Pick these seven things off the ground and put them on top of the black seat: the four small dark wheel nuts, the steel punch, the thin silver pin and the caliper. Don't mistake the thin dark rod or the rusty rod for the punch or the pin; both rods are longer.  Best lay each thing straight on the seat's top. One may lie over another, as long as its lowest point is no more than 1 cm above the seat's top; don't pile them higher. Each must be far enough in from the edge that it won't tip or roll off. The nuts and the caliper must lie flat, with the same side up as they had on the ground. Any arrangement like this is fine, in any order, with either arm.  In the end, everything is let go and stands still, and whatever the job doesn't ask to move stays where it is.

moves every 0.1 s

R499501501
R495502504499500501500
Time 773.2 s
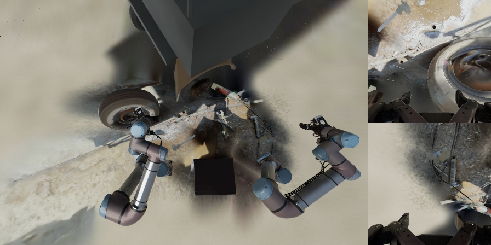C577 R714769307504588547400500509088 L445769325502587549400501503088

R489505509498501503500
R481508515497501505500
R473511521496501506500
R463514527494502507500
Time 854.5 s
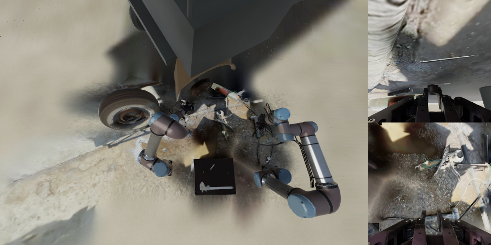C577 R644798311500600500510500600024 L524859382557549566424500566020

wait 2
L507499497499502501490
L527491486499508502490
L556480468499516503490
L588467443499527504490
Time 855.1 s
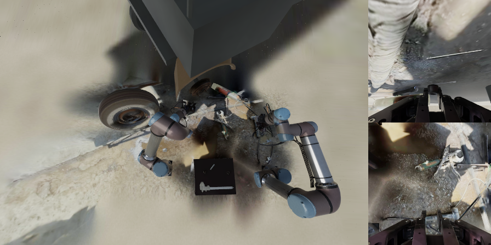C577 R644798311500600500510500600024 L530857379560551562429499570020

L616454412498537505490
L596461423499531505490
L607452396498538505490
L577465419499529504490
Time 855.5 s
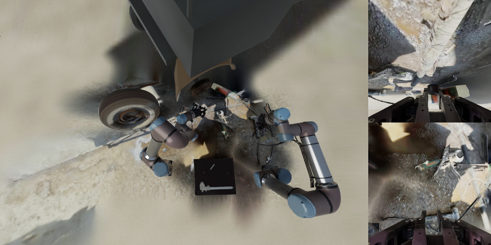C577 R644798311500600500510500600024 L556846359573554542451498587020

L588454388499537504490
L564465411499528503490
L573454376499538504490
L553464402499529503490
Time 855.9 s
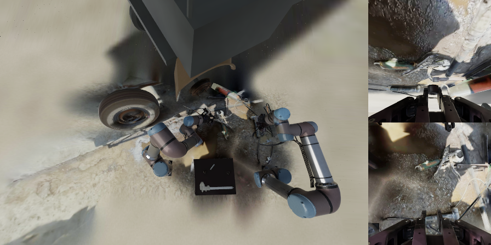C577 R644798311500600500510500600024 L574836335580557521477497597020

L556453366499538503490
L540464395500530502490
L538454362499538502490
L525465394500529502490
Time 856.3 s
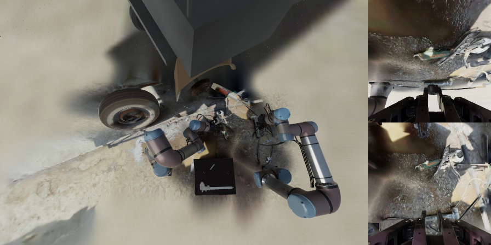C577 R644798311500600500510500600024 L584828310581558500501498600020

L519457366499536502490
L510468398499527501490
L502461376499533501490
L492459367499536501490
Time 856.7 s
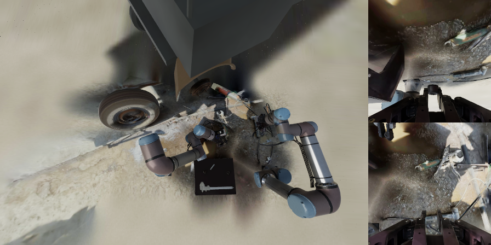C577 R644798311500600500510500600024 L589818282578559478528498596020

L490467392499530501490
L483467393499530501490
L479471407499527500490
L480477424499522500490
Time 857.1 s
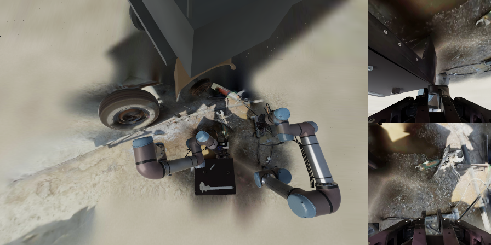C577 R644798311500600500510500600024 L585808251568559457554499584020

L485484447499515500490
L490491468499509500490
L494496483499505500490
L497499492
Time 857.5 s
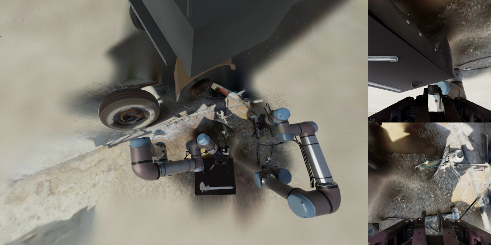C577 R644798311500600500510500600024 L582805242563559450562500578020

L499500496
L499501498
hold
hold
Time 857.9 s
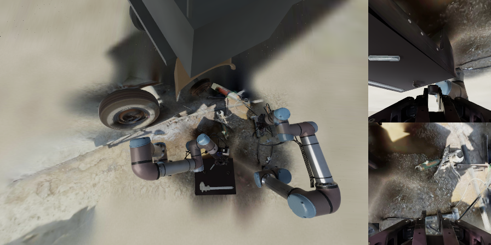C577 R644798311500600500510500600024 L582805241563558449563500577020

hold
L504505498
L507509496
L510513493
L512516492
L513517491
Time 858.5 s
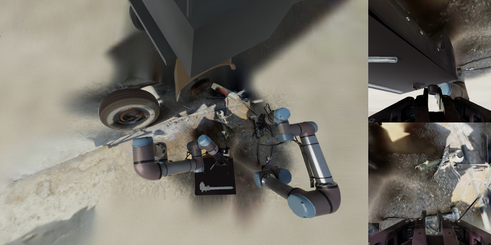C577 R644798311500600500510500600024 L584808239563558449563500577020

L513518491
L513517491
L511515492
L509511494
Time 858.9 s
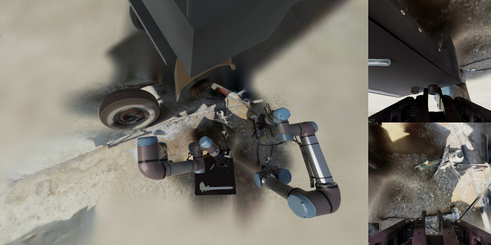C577 R644798311500600500510500600024 L586812237563558449563500577020

L506508496
L504505498500499500516
L502503499500499500516
L501501500500499500516
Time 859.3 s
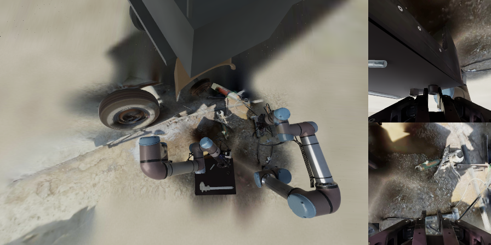C577 R644798311500600500510500600024 L587813236563558449563500578020

L501501500500500500516
L501494501500500500515
L501487501
L499474503501493502493
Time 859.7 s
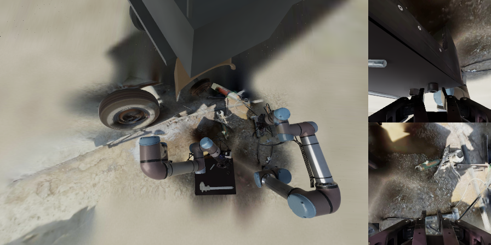C577 R644798311500600500510500600024 L588813236563559449563500578036

L496462506503487503493
L496467505502487503493
L497475504502490502490
L498484503501494501500
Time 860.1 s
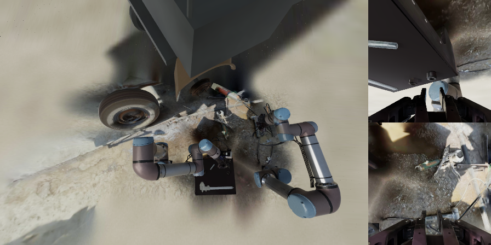C577 R644798311500600500510500600024 L587806237566561456556500583029

L499491501501497500500
L499494501
L500496500
L500497500
